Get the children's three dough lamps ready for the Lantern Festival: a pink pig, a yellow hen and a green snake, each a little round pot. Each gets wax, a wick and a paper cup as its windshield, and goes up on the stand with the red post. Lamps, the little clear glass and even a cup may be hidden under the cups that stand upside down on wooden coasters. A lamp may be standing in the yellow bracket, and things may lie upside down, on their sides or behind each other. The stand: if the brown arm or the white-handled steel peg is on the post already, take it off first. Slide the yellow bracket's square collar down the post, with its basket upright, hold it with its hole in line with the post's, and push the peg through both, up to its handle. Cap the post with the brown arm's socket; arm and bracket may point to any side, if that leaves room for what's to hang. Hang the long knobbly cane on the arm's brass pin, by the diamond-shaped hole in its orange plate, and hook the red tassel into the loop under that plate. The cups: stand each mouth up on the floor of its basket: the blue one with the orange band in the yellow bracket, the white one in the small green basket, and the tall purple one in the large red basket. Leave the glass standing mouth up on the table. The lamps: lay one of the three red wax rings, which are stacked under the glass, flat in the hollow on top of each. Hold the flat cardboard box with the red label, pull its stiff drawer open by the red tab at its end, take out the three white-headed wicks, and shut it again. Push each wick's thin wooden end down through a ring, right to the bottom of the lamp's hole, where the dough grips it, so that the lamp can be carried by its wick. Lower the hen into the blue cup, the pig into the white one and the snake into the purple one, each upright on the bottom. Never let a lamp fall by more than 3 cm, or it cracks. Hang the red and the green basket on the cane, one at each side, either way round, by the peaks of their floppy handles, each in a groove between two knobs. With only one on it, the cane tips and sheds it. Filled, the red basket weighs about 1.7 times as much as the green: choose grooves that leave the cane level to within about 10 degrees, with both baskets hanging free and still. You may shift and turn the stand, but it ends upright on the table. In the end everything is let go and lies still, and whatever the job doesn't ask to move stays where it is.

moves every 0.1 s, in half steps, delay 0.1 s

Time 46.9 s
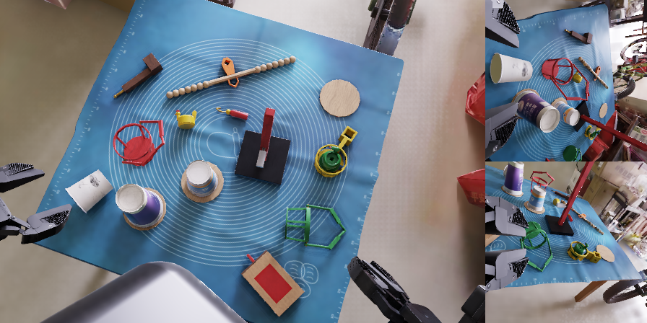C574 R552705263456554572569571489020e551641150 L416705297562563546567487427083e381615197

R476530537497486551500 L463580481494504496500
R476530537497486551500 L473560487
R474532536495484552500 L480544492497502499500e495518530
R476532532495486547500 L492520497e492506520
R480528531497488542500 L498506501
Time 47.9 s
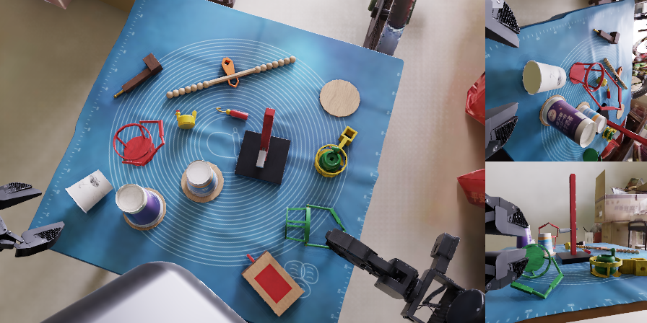C574 R541715276419510558508599494020e569646196 L408722292565564541565483426083e381623205

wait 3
R480504515504502498500 L520516512
R463508528505502497500 L539534523500498500500
R457504526506502499500 L543534523
R470504520 L533526517
R480502513 L522522511
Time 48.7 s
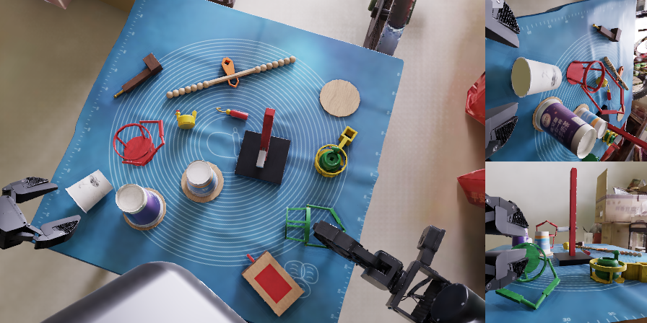C574 R534716281420510559510599497020e565647197 L416727297564564542565483426083e383627208

R482500514 L515518508
R490500507 L508510503
R496500505 L504504498
R501500502502502499480 L499502498500498500460
R501498502503502501480 L499502498500498500460
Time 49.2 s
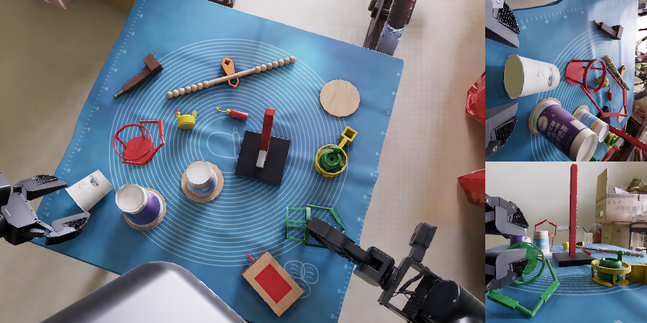C574 R532717282420510559510599497017e564648197 L418729298564564542565483426081e385629210

R498498501501500502487 L499502498500498500460
L499502498500500500460
L501502497500500500460
L501502497500500500460
hold
